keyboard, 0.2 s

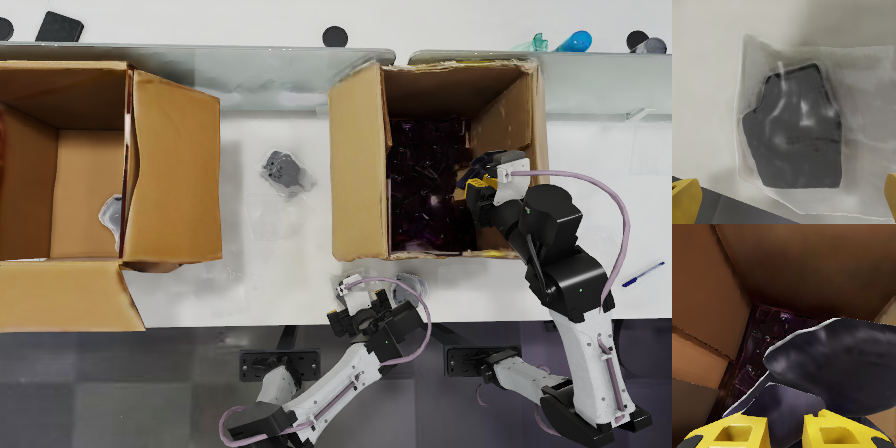R 299 660 131, -21 66 72, 96 0 28, 12. L 94 917 -130, -14 96 26, 92 3 40, 93. Camera 984, 5 100 8, 100 -5 0

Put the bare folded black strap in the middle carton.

R> z41 L> a1 f15 w8 l1
